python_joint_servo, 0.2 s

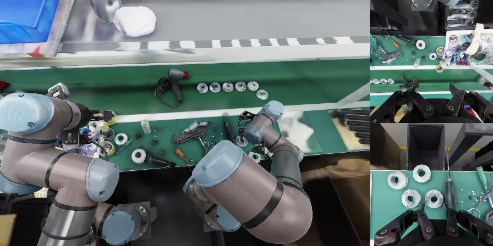R joints 42 -89 129 -129 -90 -48, 370 -424 80, 0 1 -100, 0 100 1, 54. L joints 72 -125 112 -101 -81 -15, 375 271 407, 44 3 -90, 0 100 3, 87. Camera 73 -3 968, 41 -8 -91, -9 -99 5
right.servo_j([0.728, -1.553, 2.247, -2.252, -1.573, -0.830])
right.gripper.move(0.054)
left.servo_j([1.250, -2.186, 1.963, -1.770, -1.407, -0.267])
left.gripper.move(0.087)

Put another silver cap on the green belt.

right.servo_j([0.724, -1.571, 2.266, -2.254, -1.575, -0.833])
left.gripper.move(0.088)
